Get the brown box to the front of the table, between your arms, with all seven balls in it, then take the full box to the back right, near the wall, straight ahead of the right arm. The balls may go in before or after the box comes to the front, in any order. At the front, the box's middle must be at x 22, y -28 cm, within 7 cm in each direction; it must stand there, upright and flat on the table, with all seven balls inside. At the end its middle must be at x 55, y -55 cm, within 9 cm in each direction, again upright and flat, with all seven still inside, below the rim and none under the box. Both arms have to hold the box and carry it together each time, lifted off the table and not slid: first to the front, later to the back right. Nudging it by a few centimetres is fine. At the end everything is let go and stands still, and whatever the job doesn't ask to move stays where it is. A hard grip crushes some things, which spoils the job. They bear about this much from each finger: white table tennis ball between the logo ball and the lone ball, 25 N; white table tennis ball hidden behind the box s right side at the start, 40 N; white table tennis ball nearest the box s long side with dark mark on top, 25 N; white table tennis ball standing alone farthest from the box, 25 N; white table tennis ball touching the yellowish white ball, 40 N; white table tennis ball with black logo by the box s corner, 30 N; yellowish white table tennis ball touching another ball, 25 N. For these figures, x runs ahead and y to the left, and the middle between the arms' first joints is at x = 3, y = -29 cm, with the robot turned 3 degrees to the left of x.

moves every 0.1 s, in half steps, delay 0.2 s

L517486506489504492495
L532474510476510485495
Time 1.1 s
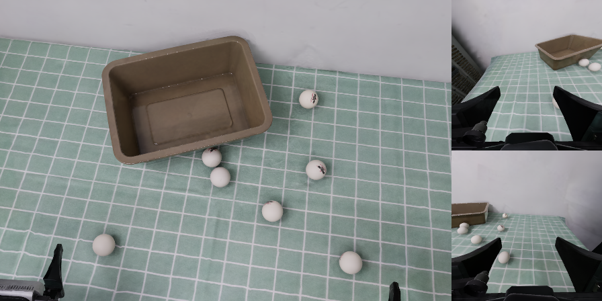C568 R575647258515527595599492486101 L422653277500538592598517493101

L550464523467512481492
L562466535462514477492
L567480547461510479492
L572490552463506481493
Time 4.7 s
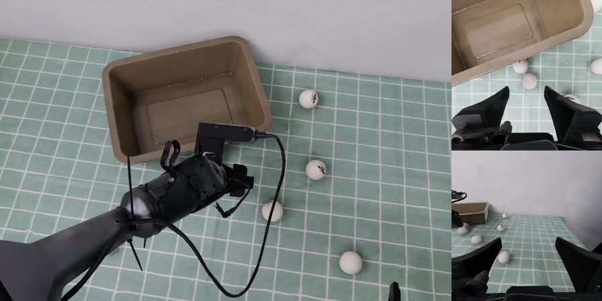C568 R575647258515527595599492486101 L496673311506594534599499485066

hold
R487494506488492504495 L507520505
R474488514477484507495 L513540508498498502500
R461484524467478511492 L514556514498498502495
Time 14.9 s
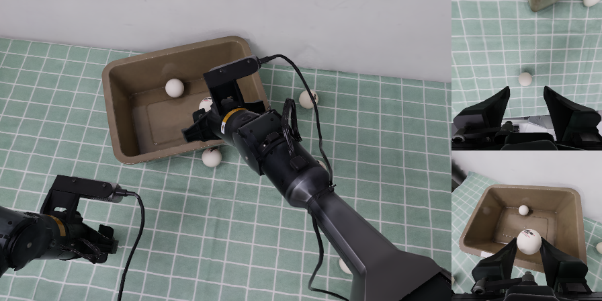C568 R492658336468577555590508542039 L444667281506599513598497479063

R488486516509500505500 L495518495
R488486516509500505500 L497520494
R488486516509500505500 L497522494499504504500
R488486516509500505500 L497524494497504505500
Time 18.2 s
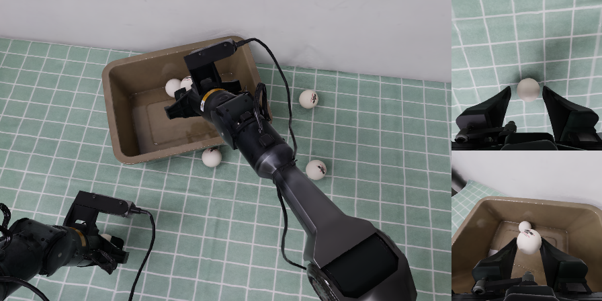C568 R482668354464572560589508545039 L444686280504599512597500474058

R496576527494500499500 L505498505502498498492
R500554514494500499514 L505496503502498498492
R505534505496500499507 L503496504502498498492
R506518501496500499508 L502480502502498498492
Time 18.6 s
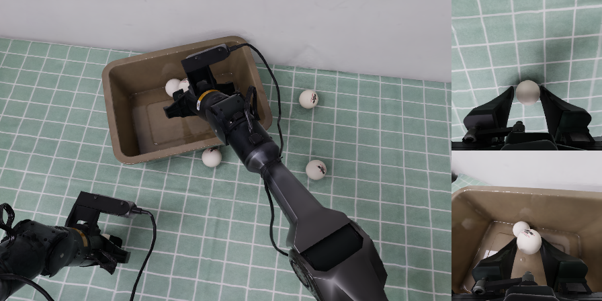C568 R480678359464572559589508545039 L444687281504599513597499475048

R506512501 L502464500502498498492
R513494494 L505438503500498498493
R518480485 L507418509500498498494
R534448471 L516406528502498500495
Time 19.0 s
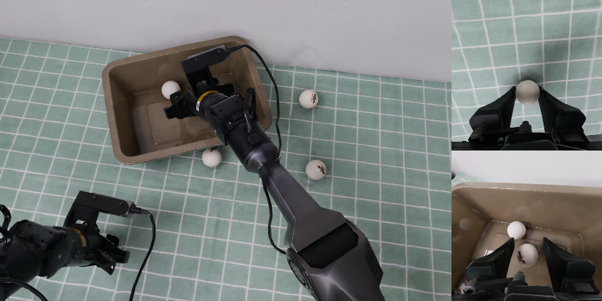C568 R480680360464572559589508545051 L444685281505599513597499474039

R543412465 L524402543502498500506
R554404468503502504500 L526416551504496497500
R559412475502504502500 L526432551504494497500
R554436480 L522452539502494498500
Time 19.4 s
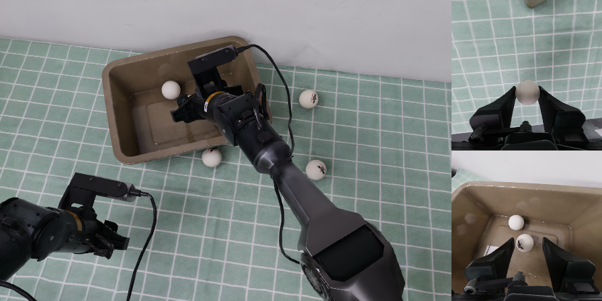C568 R484676355466575556589508545051 L446673284505599512597498475039

R560456481498508498500 L524462543503488495500
R566464478493510497500 L530464550505486493500
R576472479491512495507 L533466562507484491500
R584476480489512494507 L536468566508484489500
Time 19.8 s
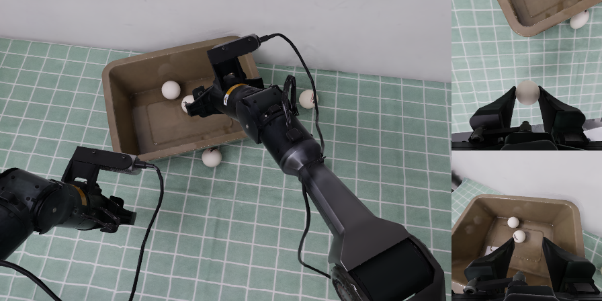C568 R493662351466575558590507543051 L451665292507599515597497478039

R590484483489514492507 L538472565508482489500
R591492485489514492500 L538474567508482487500
R591500487489512492505 L543476571510480486500
R591506489487512492500 L545476572512480484500
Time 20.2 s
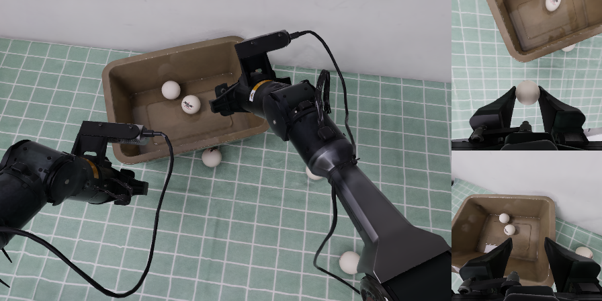C568 R506657348473578556593507536060 L456660303509598519599493486039

R591512489487512492500 L545478574512480484500
R591514489487512492500 L545480576512480484500
R590516491489512492500 L547480576512480484500
R588520495489512492500 L547482576514480484500
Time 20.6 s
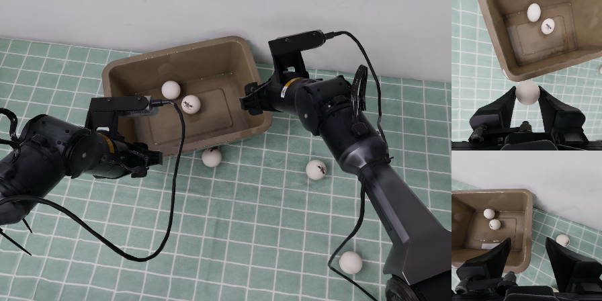C568 R521657347480582554596505528063 L462659314512596524599488496039

R587528499489510492500 L547482576514482484500
R583534502489510492500 L543482577514482484500
R557528500491506493500 L530484554510488488500
R543540504489506494500 L527484549511488490500
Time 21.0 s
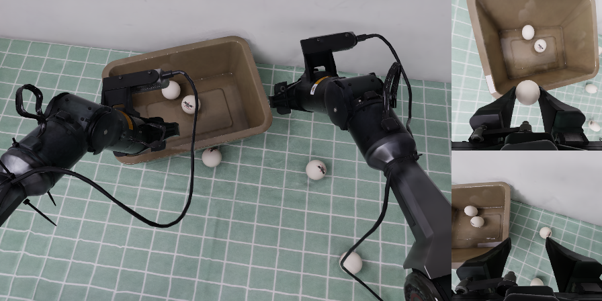C568 R535660347486585551598503521063 L469659325516594530598482505039

R535550505489506494500 L527484547511490490500
R534552509489506494500 L529484548511488490500
R529540508491506495500 L522484539509492493500
R522532509493506497500 L517484534509494495500
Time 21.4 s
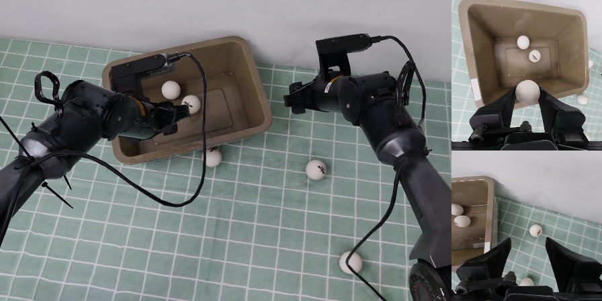C568 R541664349490587549598501518063 L473659332518592534597477511039

R515530508494504499500 L515482532509494495500
R509530509496504499500 L515482530509494495500
R509530507494504499500 L514482528509494495500
R509528509496504499500 L514482526507496495500
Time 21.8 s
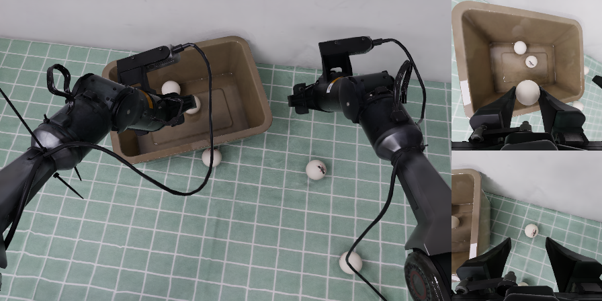C568 R544667350492588548599500516063 L475659335518591536596475513039

R509526509 L512482527507496495500
R509526507 L512482527507496495500
R509524507 L511484521507496495500
R507516507 L509484517508498497500
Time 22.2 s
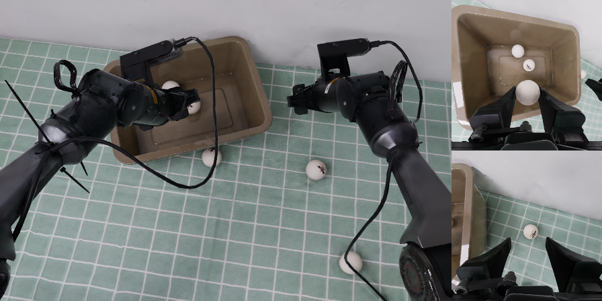C568 R544671351493588546599500515063 L476659339519591538595474516039

R507510507 L506482513508498497500
R507508505 L506480513506498497500
R507508505 L504480512506498497500
R507508503 L504482512506500497500
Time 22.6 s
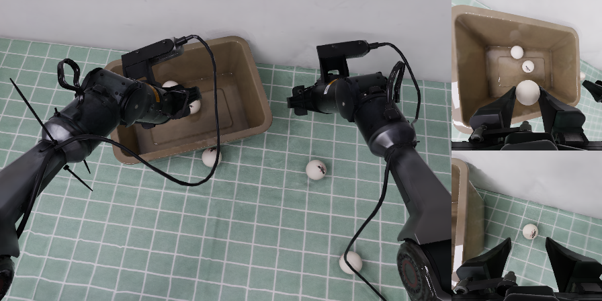C568 R545673352493589546599500515063 L477660340519590538595473517039

R507506503 L503486508
R504504501 L501490506
L501492504
L500494502
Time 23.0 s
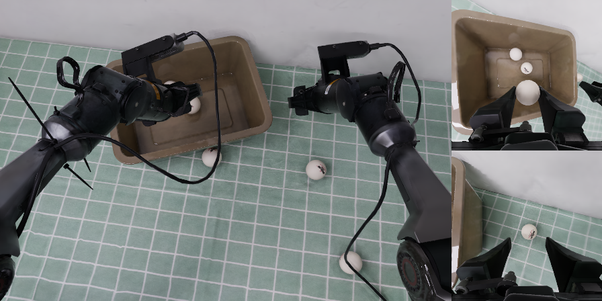C568 R545673352493589545599500515063 L478658341520590540595472516039

L500496500
L502496500
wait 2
R499520508498500498500 L509506523
R498542516 L519516546
R496558525 L525532563
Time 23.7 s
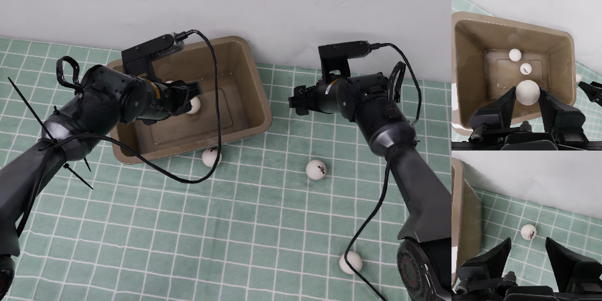C568 R546674352494589546599500515063 L478658341520589541594471516039

R496562527 L523550563
R496548525500500500495 L521560560494500503500
R495536523500500500495 L517564558492500503500
R496516517502500500492 L514568555492500503500
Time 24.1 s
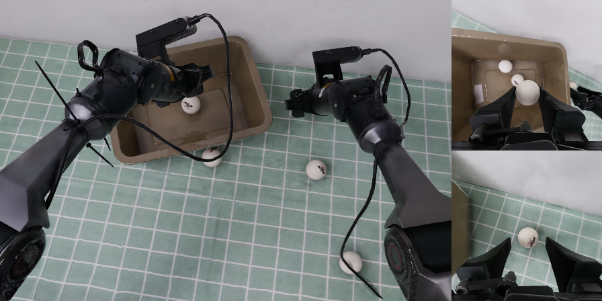C568 R545683355494590544599499514063 L483660352522587543594470514039

R496506511502500500492 L514572553492500503500
R497498505502500500492 L511578547492498503500
R496494503502500500492 L510582543492498501500
R496492501500500500492 L507578531492498501500
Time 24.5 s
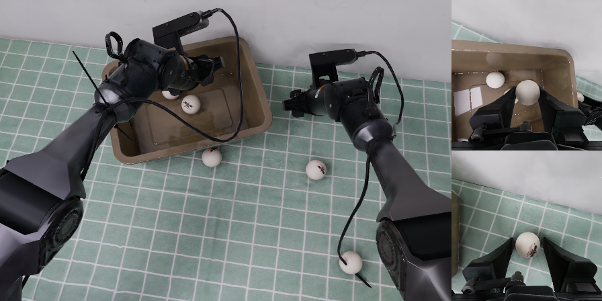C568 R545687358495590544599499514054 L487668362521588543594470514039

R496492499500498500492 L503572522492498501500
R497480490500498500492 L497550508492498501514
R497468482500498500492 L496532501494498501508
R494450473500500500492 L493516497494498501509
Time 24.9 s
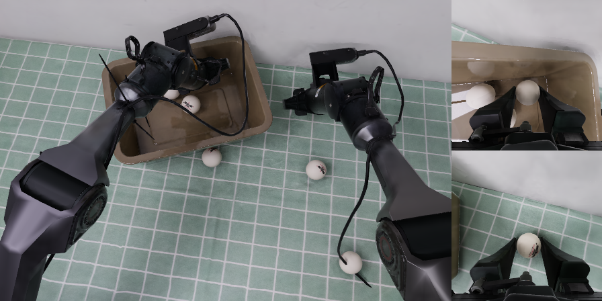C568 R545687358495589545599499514041 L490680369521588543595471514041

R489434469500500500495 L493510497
R483426466500498502495 L486496488
R474426463500498502506 L476484477494498501500
R462426463500496502500 L457460458494498501500
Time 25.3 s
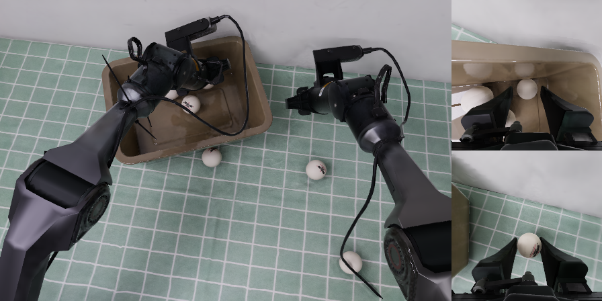C568 R546680355495589546599499513039 L490681369521588543595471514052

R452426463500494502500 L444436450
R451440471500492502500 L440430450
R452454477503490504500 L440436452502498500500
R461470483503492504500 L450454459
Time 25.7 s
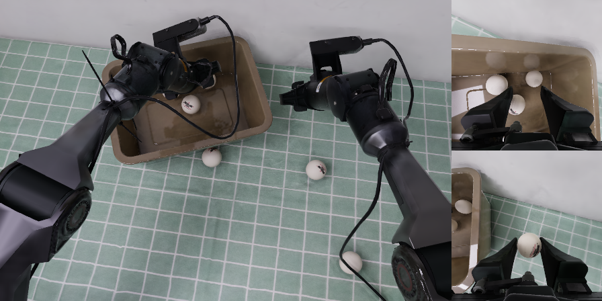C568 R540668352493588547599500516039 L484674363519589541595472515052

R458470488503492506500 L450464459503496504500
R448468491505490507500 L445468457503494506500
R440466493507488507500 L439470454503494506507
R435462497509486509500 L433472455505492507507
